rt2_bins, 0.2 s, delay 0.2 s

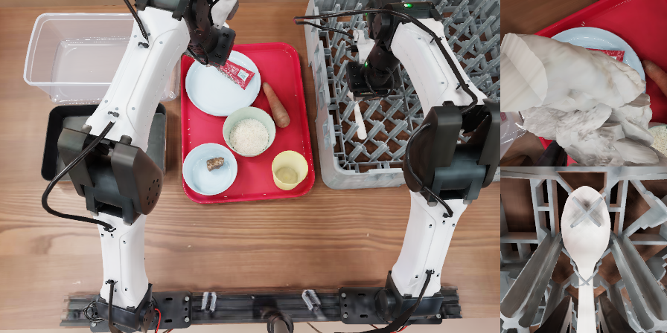R 450 -231 73, 0 1 -100, 4 -100 -1, 17. L 499 92 176, 33 -15 -93, -41 -91 0, 30. Camera 63 31 783, 30 -1 -95, -2 -100 0

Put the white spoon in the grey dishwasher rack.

0 120 129 148 129 118 135 203 131 140 145 125 117 137 255
